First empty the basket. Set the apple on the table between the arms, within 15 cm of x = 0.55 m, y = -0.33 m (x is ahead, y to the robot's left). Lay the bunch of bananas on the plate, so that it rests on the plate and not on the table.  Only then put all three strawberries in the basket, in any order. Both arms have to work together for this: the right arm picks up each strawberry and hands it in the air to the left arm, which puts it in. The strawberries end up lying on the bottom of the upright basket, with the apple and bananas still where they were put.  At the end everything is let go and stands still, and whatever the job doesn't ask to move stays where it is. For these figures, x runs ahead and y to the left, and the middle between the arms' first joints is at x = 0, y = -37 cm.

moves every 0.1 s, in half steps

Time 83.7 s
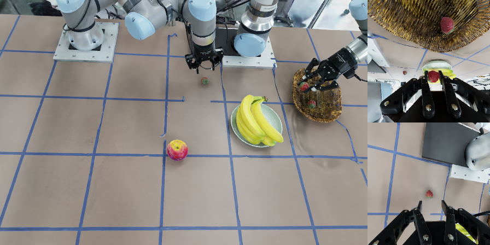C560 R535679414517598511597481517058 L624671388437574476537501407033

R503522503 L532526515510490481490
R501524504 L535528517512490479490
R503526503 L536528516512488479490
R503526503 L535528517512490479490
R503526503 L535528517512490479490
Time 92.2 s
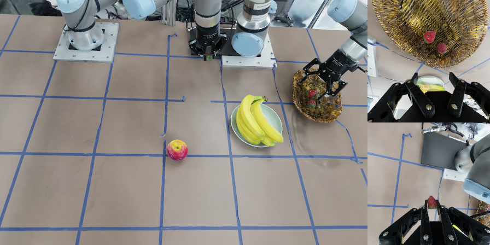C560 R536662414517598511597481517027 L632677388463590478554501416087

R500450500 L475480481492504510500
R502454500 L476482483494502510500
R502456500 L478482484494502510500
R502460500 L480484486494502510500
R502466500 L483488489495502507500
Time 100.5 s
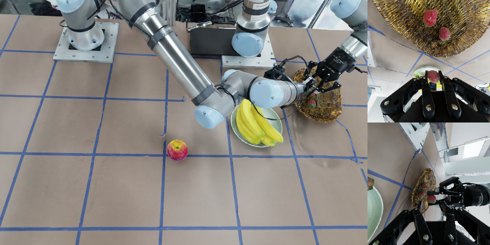C560 R624667382575550543544414525059 L626672385454584471555501416032

R486490491 L535520529510484490490
R486490491 L533518529510484490490
R484490491 L535520529510484490490
R484490491 L535520529510484490490
R484490491 L536520531510484490490
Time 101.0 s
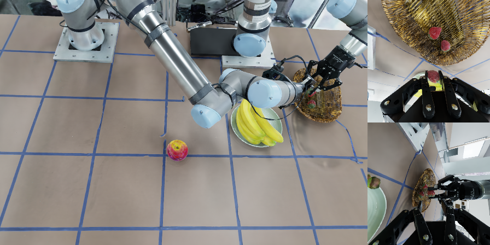C560 R622665381575550543544414525059 L631675389462588472562503422032

R484490491 L533518529508484490490
R486490491 L533518529508484490490
R486490491 L535518529508484490490
R486490491 L536520531510484490490
R486490491 L535518529510484492490
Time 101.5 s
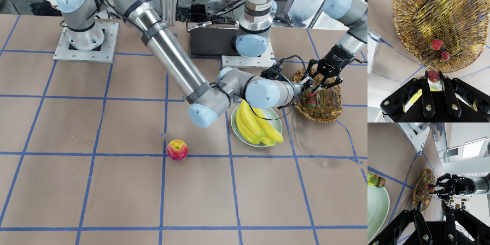C560 R619664380575550543544414525059 L636678394468591474568503427032

R484490491 L536520531510484492490
R484490491 L536520531510484492490
R484490491 L536520531510484490490
R484490491 L533520529508484490490
R486490491 L533520529508484490490
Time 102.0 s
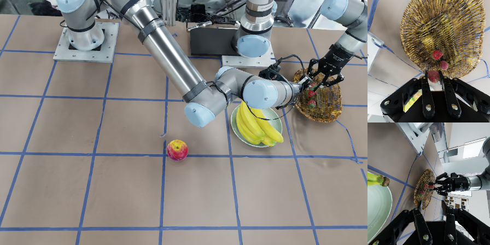C560 R617663379575550543544414525059 L640681398475594476574503433032

R486490491 L534520531510484490490
R484490491 L536520531510484490490
R486490491 L536518531510486490490
R484490491 L536518531510484492490
R484490491 L536520531510484492490
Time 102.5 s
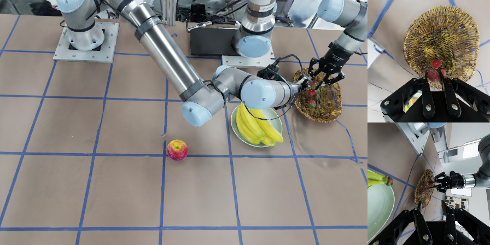C560 R615661377575550543544414525059 L645684403481596479580502439032

R484490491 L534520531508484492490
R486490491 L533520529508484492490
R488492492 L526514523506488492490
R490492492 L523514521506490492490
R490492494 L522514518506490492490
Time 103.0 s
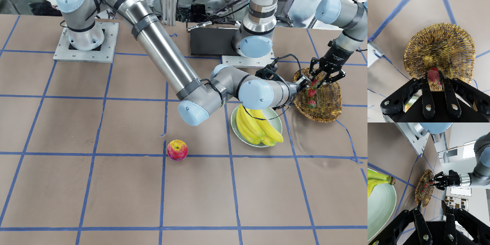C560 R613660376575550543544414525059 L650686407487597482584501445032

R490492494 L522516518507490494490
R490494494 L520516518505490495490
R490494494 L520516518505492495490
R490494494 L518514516505492495490
R491496496 L515512513503494495490
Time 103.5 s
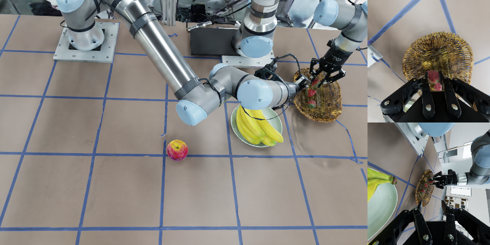C560 R612659375575550543544414525059 L652689409490598484586500449032

R493496495 L513512511503496497490
R493496495 L510514508
R493496497 L510514506
R495496497 L507514505
R495496497 L507514505
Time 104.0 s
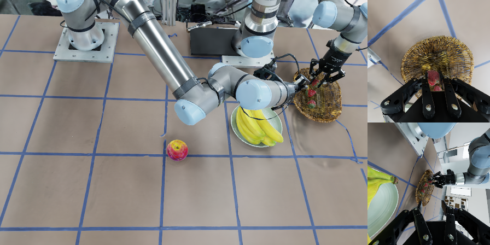C560 R611658375575550543544414525059 L654691411491599485587500450032

R495496497 L507512505
R495496497 L507512505
R495498497 L505510503
R495498497 L505510503
R495498497 L505508503
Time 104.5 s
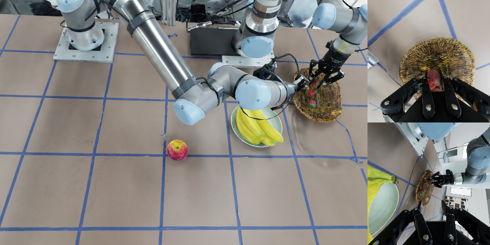C560 R610658374575550543544414525059 L654693411491599485587500450032

R498498498 L505508503
R498498498 L505508503
R498498498 L505508503
R498498498 L505508503
R496498499 L505508503
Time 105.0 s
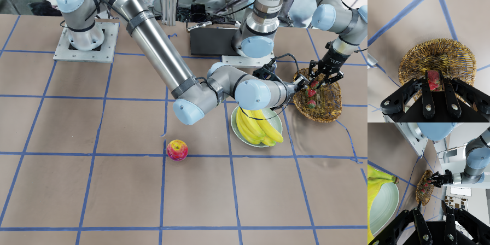C560 R610658374575550543544414525059 L654694411491599485587500450032

R496498499 L505508503
R498498498 L505508503
R498498498 L505506503
L504504501
L502504502
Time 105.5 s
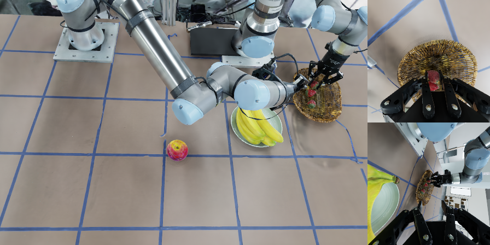C560 R609657374575550544544414525059 L655695412491599485587500450032

hold
hold
hold
hold
hold
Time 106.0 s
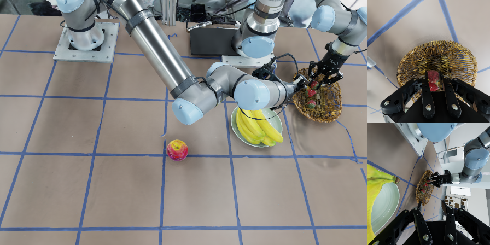C560 R609657374575550544544414525059 L655695412491599485587500450032

L500498500500500500523
L500498500500500500523
L500498500500500500523
L500498500500500500523
L502486500500500500517
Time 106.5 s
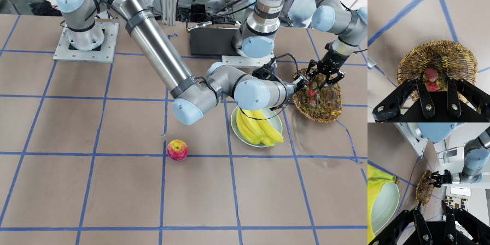C560 R609657374575550544544414525059 L655695412491599485587500450054

L502474500
L502464500
L502456500
L502452500
L500454500
